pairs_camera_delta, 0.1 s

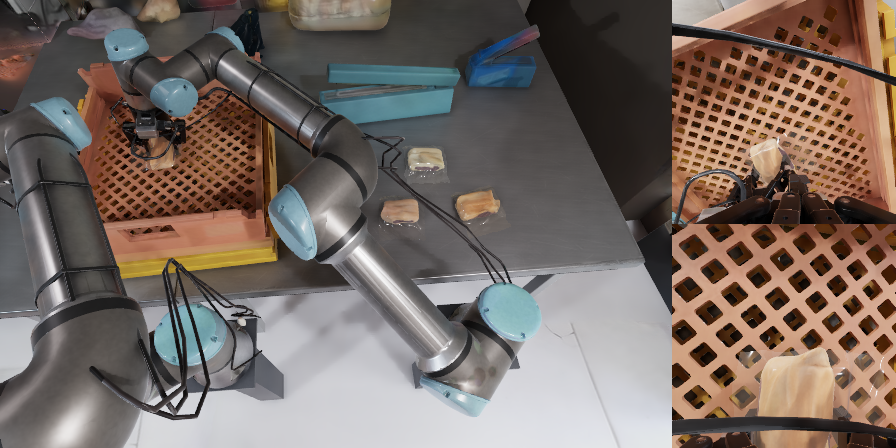R -450 -190 1005, -15 51 85, -97 10 -23, 63. L -530 -152 777, 15 -1 99, -97 -21 14, 0. Camera 942, -2 -48 -88

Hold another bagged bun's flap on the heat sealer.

R: position x=+0 y=+5 z=+8 rotation rx=+0.0 ry=+0.1 rz=+0.0 grip=+25 | L: position x=+0 y=+0 z=+0 grip=+1
